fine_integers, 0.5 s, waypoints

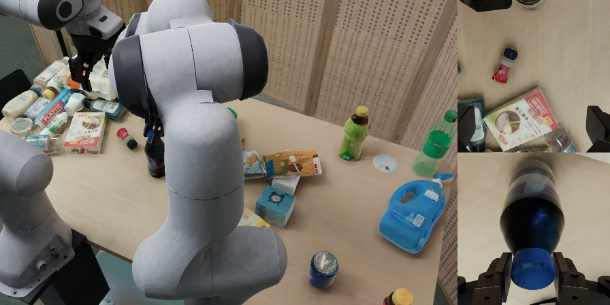R 338 128 159, -37 18 -91, -46 -89 1, 31. L 329 258 310, 1 1 -100, -100 -2 -1, 85. Camera -305 -441 1023, 59 31 -75, 47 -89 0
33812,12765,15941,-28969,7100,6271,3129,32932,25756,31000,-22367,21858,44,8495

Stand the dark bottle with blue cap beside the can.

33840,12544,17070,-28936,7070,6298,40,32928,25757,30996,-22368,21859,46,8494
